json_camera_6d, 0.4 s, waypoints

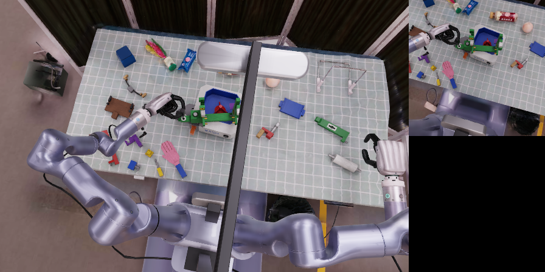R 527 34 936, -50 -26 83, 3 -96 -28, 24, tips -27 95 109, -47 115 136, -41 79 80, -55 82 68, -71 77 58. L -79 -91 1083, 92 34 20, 28 -92 29, 15, tips 8 102 115, 30 113 145, 33 77 94, 46 80 80, 63 78 73. Camera 1177, 0 -28 -96
{"right": {"position": [0.527, 0.034, 0.936], "rotation": [-0.865, 0.115, -0.489, 0.030, -0.960, -0.279], "gripper": 0.024, "thumb": [-0.027, 0.095, 0.109], "index": [-0.047, 0.115, 0.136], "middle": [-0.041, 0.079, 0.080], "ring": [-0.055, 0.082, 0.068], "little": [-0.071, 0.077, 0.058]}, "left": {"position": [-0.079, -0.091, 1.083], "rotation": [-0.280, 0.208, 0.937, 0.282, -0.915, 0.287], "gripper": 0.015, "thumb": [0.008, 0.102, 0.115], "index": [0.030, 0.113, 0.145], "middle": [0.033, 0.077, 0.094], "ring": [0.046, 0.080, 0.080], "little": [0.063, 0.078, 0.073]}}

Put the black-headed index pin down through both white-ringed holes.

{"right": {"position": [0.527, 0.034, 0.936], "rotation": [-0.866, 0.125, -0.485, 0.015, -0.961, -0.275], "gripper": 0.026, "thumb": [-0.026, 0.095, 0.107], "index": [-0.047, 0.114, 0.136], "middle": [-0.041, 0.079, 0.080], "ring": [-0.055, 0.082, 0.068], "little": [-0.071, 0.077, 0.058]}, "left": {"position": [-0.079, -0.086, 1.092], "rotation": [-0.273, 0.199, 0.941, 0.285, -0.917, 0.277], "gripper": 0.000, "thumb": [0.008, 0.102, 0.116], "index": [0.030, 0.113, 0.146], "middle": [0.033, 0.077, 0.094], "ring": [0.046, 0.080, 0.080], "little": [0.063, 0.078, 0.073]}}
